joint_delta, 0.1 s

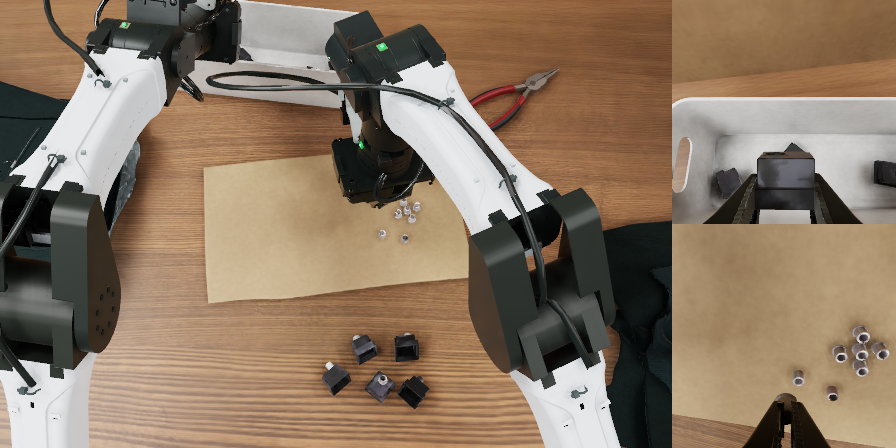R joints 26 143 129 -77 -5 11, 427 -32 71, -5 7 -100, 25 -97 -8, 7. L joints -9 135 115 -23 0 0, 627 162 146, 72 -11 -68, -13 -99 1, 25. Camera 6 -7 910, 42 2 -91, 1 -100 -2

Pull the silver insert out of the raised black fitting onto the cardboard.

R509530507519546532493 L510564574492499506475
